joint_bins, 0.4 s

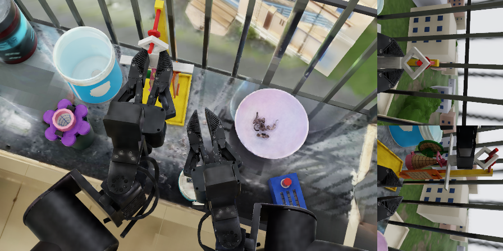R joints -5 -29 62 -116 -26 8 -68, 406 -43 135, 96 -5 -28, -4 -100 4, 15. L joints -13 36 -45 -124 36 17 35, 502 20 237, 92 -35 -17, -36 -93 1, 18. Camera 174 34 891, 28 -6 -96, -21 -98 0

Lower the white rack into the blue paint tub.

128 128 128 128 128 128 128 36 137 138 129 114 128 126 134 0
